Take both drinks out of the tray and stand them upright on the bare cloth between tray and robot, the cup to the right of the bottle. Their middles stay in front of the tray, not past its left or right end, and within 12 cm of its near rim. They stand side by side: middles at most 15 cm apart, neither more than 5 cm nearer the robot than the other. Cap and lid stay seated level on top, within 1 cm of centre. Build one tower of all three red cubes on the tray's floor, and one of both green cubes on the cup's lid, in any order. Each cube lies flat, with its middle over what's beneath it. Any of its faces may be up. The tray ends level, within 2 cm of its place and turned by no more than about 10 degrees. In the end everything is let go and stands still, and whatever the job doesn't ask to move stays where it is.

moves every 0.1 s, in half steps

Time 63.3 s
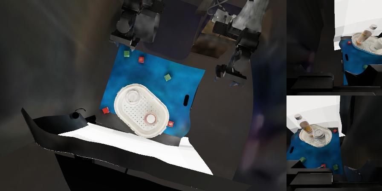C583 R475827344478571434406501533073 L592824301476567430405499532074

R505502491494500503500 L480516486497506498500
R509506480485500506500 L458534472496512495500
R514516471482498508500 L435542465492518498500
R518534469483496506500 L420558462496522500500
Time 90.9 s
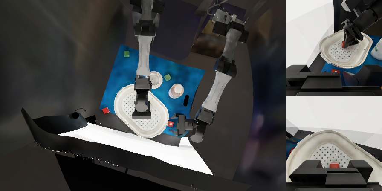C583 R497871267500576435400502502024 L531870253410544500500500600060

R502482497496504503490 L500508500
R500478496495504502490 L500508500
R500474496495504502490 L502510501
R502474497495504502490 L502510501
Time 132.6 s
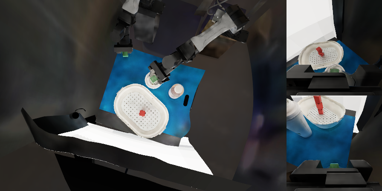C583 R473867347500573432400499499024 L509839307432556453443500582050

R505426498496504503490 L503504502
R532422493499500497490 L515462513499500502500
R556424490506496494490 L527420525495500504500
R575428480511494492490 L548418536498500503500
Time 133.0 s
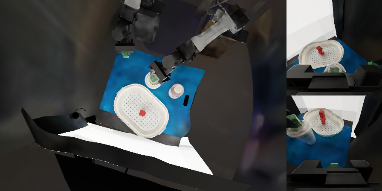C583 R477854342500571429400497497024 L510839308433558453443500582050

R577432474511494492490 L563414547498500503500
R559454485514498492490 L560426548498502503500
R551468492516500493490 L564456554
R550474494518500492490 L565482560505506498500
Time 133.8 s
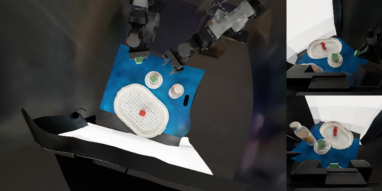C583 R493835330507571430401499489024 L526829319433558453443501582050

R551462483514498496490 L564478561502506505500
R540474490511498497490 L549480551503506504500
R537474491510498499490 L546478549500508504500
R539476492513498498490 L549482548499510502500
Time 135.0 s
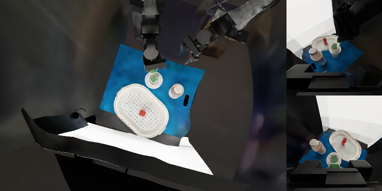C583 R510821315514572432402500480024 L544826330432556453444502583050

R508528493 L526494524503502504500
R509532489 L524492523
R510532487503498499490 L522492522
R509528489 L520492518
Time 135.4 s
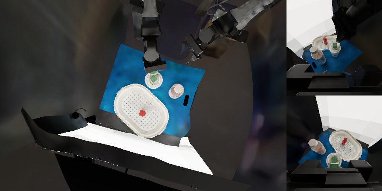C583 R510823314514573433402500480024 L546825332431555453444502583050

R507524492 L513498514
R506524497 L506504510503500502500
R507526499 L503508506
R507526499 L503506506
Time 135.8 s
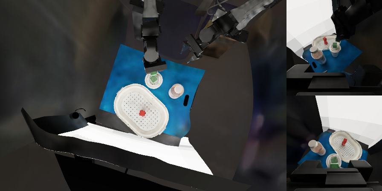C583 R510823313514572432402500480024 L546825332432555453444502583050

R506528501505498498490 L502504508
R506528501507498499490 L501502507
R506528501507498499490 L501500507
R506526501505498498490 L501500507
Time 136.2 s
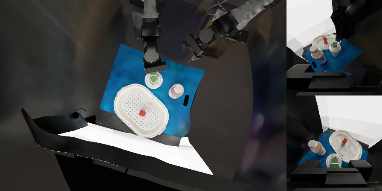C583 R510824313514572432402500480024 L546826332432556453444502583050

R508522502 L501500507
R507520504 L501500507
R507522504 L501500507
R507520504 L502500505
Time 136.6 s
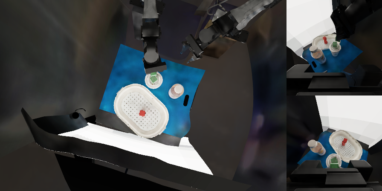C583 R510824313514572432402500480024 L547826332432556453444502583050

R507520504 L500498504
R507520504 L500494504
R507520504 L498490503
R507520504 L498490503
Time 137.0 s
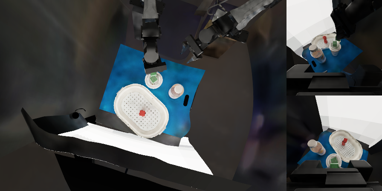C583 R510825313514573433402500480024 L547827332432557453444502583050

R505518503 L498490503
R506510501 L498490503
R505504498 L498490503
R504502497 L498490503
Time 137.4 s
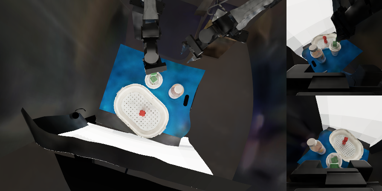C583 R510826313514574434402501480024 L547827332432557453444501583050

R503502499 L499490502
L499492502
L499492502
L498496499
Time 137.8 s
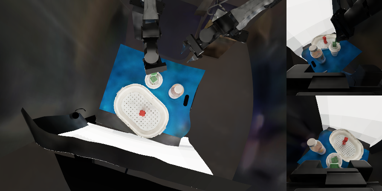C583 R510826313514573434402501480024 L547826333431556453444501583050

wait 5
R504492481497496501490
R505484464492490502490
R505482464492490502490
R505482464490490501490
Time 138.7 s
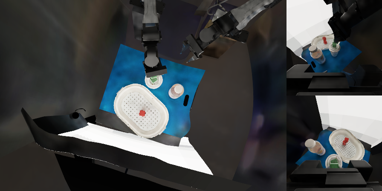C583 R511828310514574435402500479024 L546826333431555453444500583050

R505484466491490500490
R506494473493490501490
R505502480496492500490
R502504488497494501490
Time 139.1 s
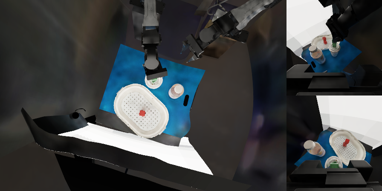C583 R511829308516574434403500477024 L546826333431555453444500583050

R502506492498494499490
R503514495500494500490
R502516497502494501490
R501518498502494501490
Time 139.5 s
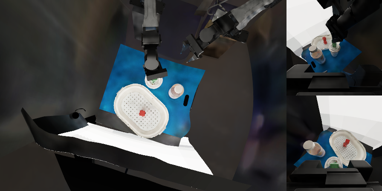C583 R511830307516573434403500477024 L546826333431555453444500583050

R502518497
R501514498
R502508497
R499500497500498500490
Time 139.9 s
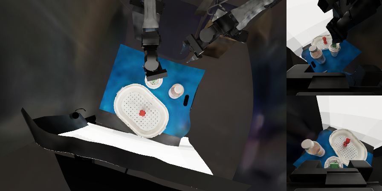C583 R511832307516574435403500476024 L546826333431555453444500583050

R497498496500502500490
R497500498
R497500498
R497500498
R497500498
R497500498
R497500498
R497500498
R497498496
R497498498
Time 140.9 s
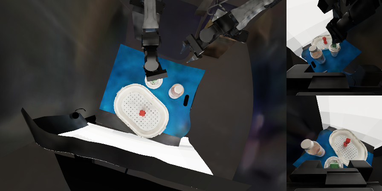C583 R511833307516574435403500477024 L546826333431555453444500583050

R497496498
R498496499
R498496499
R498496499
R498498499500500500527
R498500499500500500527
R498500499500500500523
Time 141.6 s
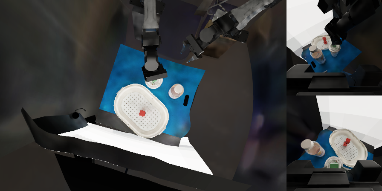C583 R511833307516574435403500477050 L546826333431555453444500583050

hold
hold
hold
R491454516495500502500
R483408534491498504500
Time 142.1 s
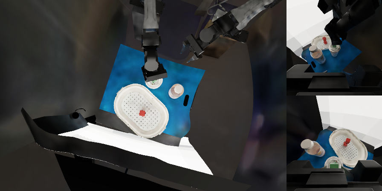C583 R511833307516574435403500477051 L546826333431555453444500583050

R484388557492502502500
R483374580491506500500
R490408591496506500500
R499448587502506501500
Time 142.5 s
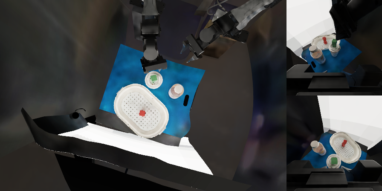C583 R510818314515570431402499478051 L546826333431555453444500583050

R503486575509504500500
R501512560513504501500
R501508556511504501500
R499490555504504500500
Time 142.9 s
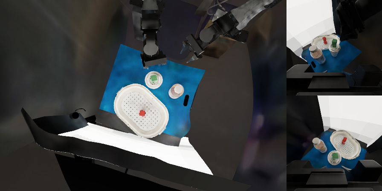C583 R510819319514573433402501480051 L546826333431555453444500583050

R500486546
R498490536502502501500
R499502527
R500512521508502502500
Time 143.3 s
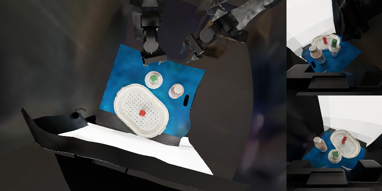C583 R510818322514572432402501480051 L546826333431555453444500583050

R498512520508502502500
R499508518506502501500
R499506518506500501500
R499506518506500501500
R499506518506500501500
R499506518506500501500
R499508518506500501500
R500506516
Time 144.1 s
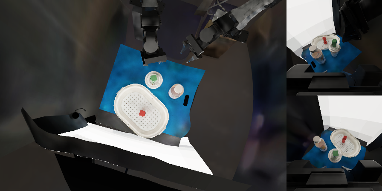C583 R510818322514573433402501480051 L546826333431555453444500583050

R499504513
R499504513
R500502512
R499502511
R499502511
R499502511
R499502511
R499502511
R500502509
R500502509
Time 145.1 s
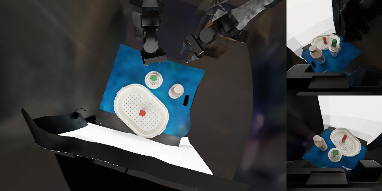C583 R510819323514574434402501480051 L546826333431555453444500583050

R500500509
R500500509
R500500509
R500500509
R501500507
R499500506
R499498506
R499498506
R499498506
R499498506
R499498506
R499498506
R499498506
R499498506
R500496504
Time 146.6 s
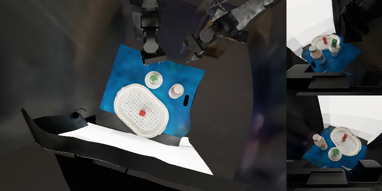C583 R510820323514575435402502481051 L546826333431555453444500583050

R501494503
R501492503
R499492502
R501492503
R501492503
R501492503
R501492503
R501492503
R501492503
R501492503
R501492503
R502494501
hold
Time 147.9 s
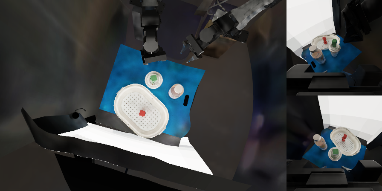C583 R510819324514574435402501481051 L546826333431555453444500583050

done
